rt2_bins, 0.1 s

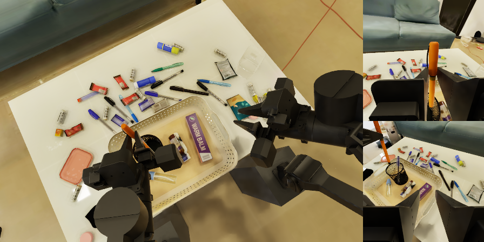R 214 -122 222, 62 47 -62, 56 -83 -7, 26. L 294 114 233, 88 -30 -38, -26 -95 15, 11. Camera 178 60 651, 22 -13 -97, -50 -86 0

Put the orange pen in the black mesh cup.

0 128 128 128 128 128 128 178 126 128 113 128 128 128 227
